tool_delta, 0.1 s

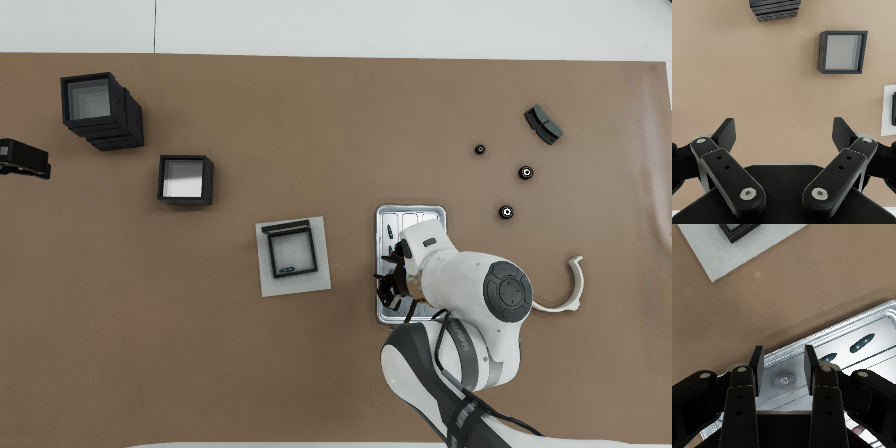R 115 830 41, -30 94 13, 41 1 91, 35. L -414 571 155, 1 100 3, 100 -1 0, 88. Camera 886, 3 99 15, 100 -3 0

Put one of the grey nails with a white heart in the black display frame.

R484498503504502490499
